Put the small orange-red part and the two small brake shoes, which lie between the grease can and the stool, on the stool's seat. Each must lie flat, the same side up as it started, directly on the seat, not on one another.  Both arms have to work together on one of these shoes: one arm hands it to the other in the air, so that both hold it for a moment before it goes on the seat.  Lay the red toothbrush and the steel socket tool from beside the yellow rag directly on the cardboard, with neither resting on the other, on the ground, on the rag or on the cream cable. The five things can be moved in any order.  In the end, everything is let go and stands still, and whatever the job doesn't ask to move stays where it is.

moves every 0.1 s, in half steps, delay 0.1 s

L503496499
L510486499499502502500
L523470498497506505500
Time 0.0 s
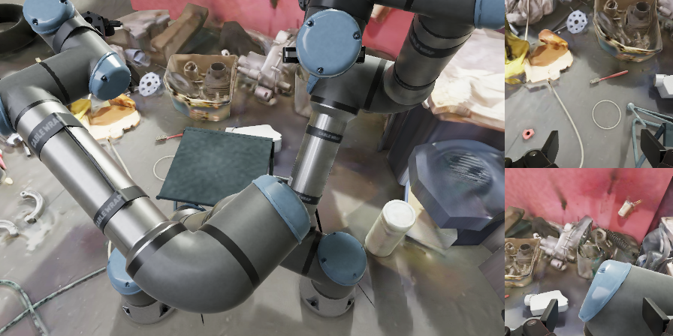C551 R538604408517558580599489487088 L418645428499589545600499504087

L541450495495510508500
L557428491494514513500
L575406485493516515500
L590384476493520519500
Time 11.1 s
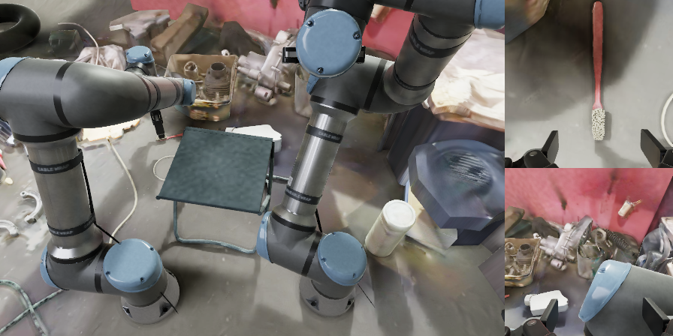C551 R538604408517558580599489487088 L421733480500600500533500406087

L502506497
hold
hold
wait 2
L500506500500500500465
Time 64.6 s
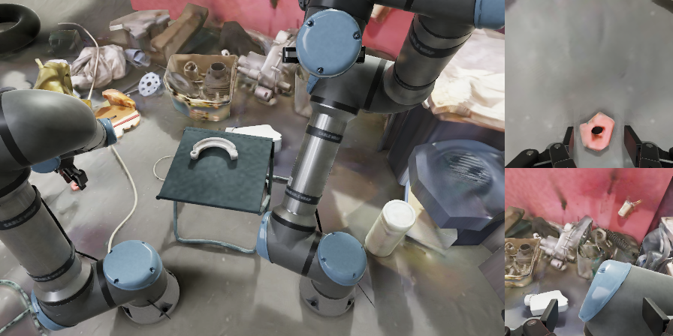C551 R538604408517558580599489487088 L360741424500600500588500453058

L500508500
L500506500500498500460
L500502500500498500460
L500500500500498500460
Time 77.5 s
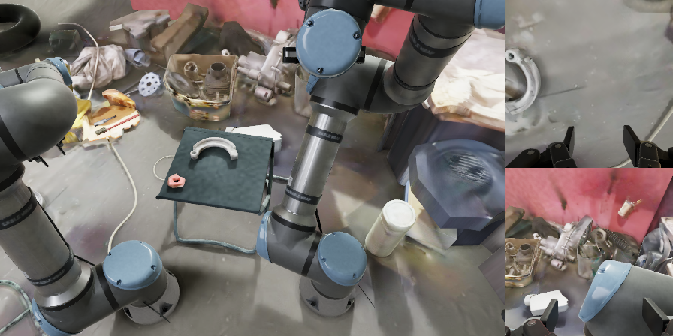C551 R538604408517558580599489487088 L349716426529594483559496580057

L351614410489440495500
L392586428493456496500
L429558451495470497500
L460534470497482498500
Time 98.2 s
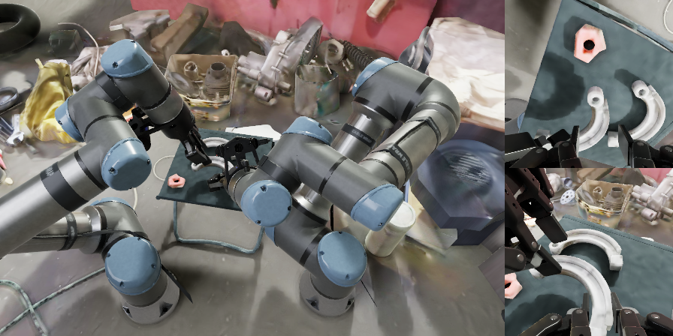C551 R491670385475565572595500532025 L476664391536593511472500596046

R500512500
R500510500
R500510500
R500508500
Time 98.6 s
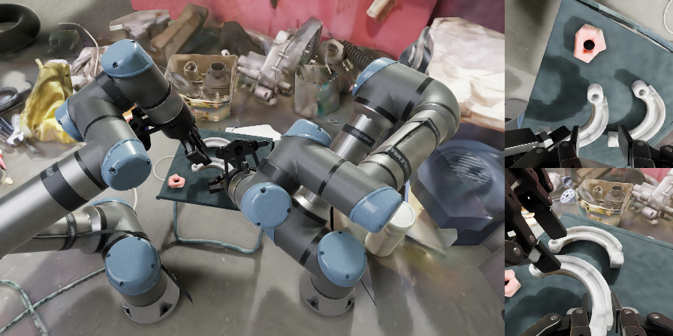C551 R490672385475565572595500532025 L476664391536593511472500596046

R502508501
R502508501
R502508501
R500510500
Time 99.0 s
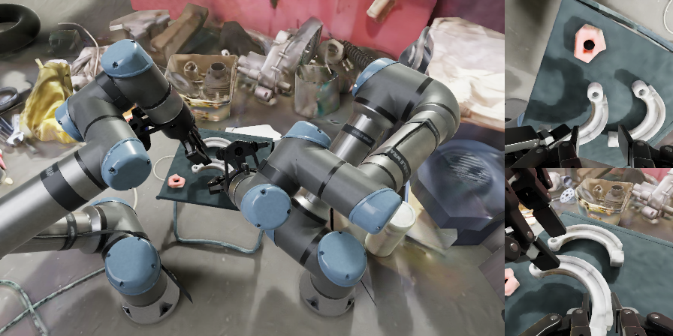C551 R491673385475565572595500532025 L476664391536593511472500596046

R500510500
R500508500
R500508500
R500508500
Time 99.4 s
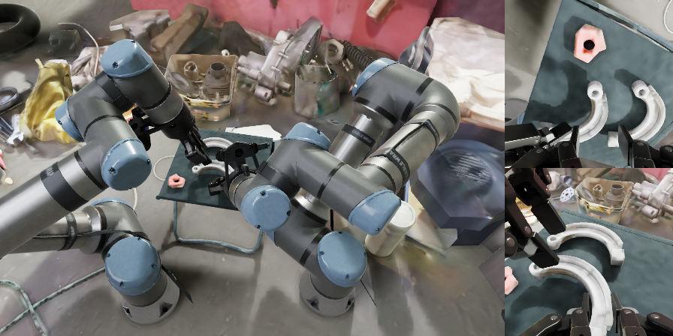C551 R491674385475565572595500532025 L476664391536593511472500596046

R500508500
R500506500
R500504500500500500522
R500502500500500500522
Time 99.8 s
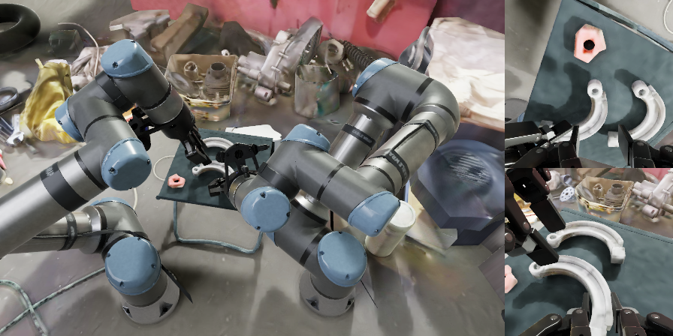C551 R491675385475565572595500532025 L476664391536593511472500596046

R500502500500500500522
R500500500500500500522
R500500500500500500521
hold
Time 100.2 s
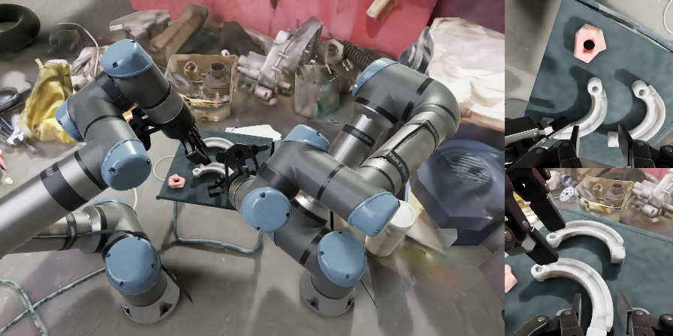C551 R491675385475565572595500532044 L476664391536593511472500596046

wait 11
R503492492 L498492499
R505482484 L494482499
R508476479 L492476497
R510470473 L490470496
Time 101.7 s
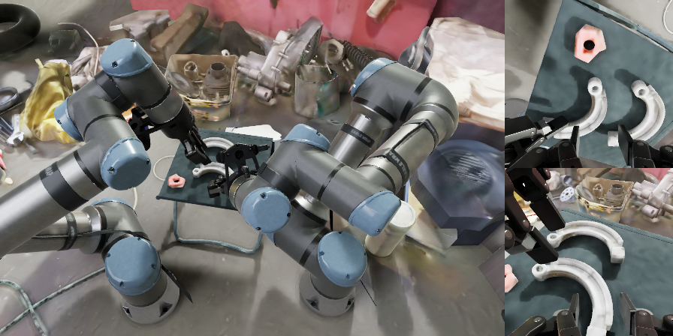C551 R491674384475565572595500532047 L476663391536593511472500596046

R511468471 L490466496
R512466470 L489464498
R512464470 L489464498
R510468473 L489468498
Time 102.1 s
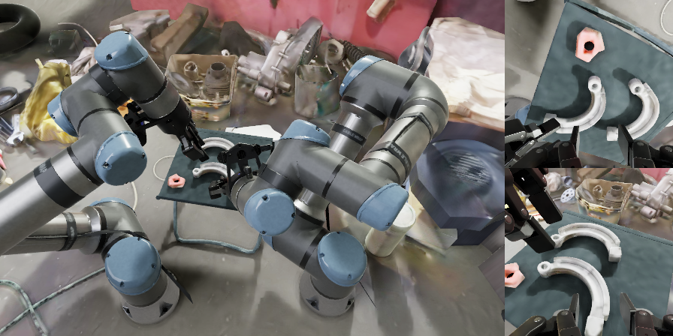C551 R492670381475565572595500532047 L475659391536593511472500596046

R510468473 L490468496
R509468470 L490468496
R510466469 L490466496
R510464469 L488464497
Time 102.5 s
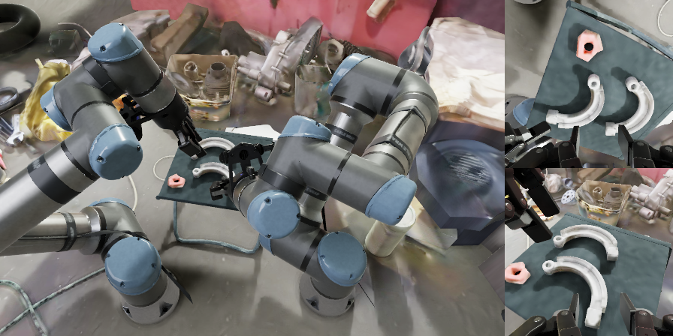C551 R493666377475565572595500532047 L474655390536593511472500596046

R508472476 L492472497
R505480484 L494480499
R504490490 L497490498
R503494495 L498494499
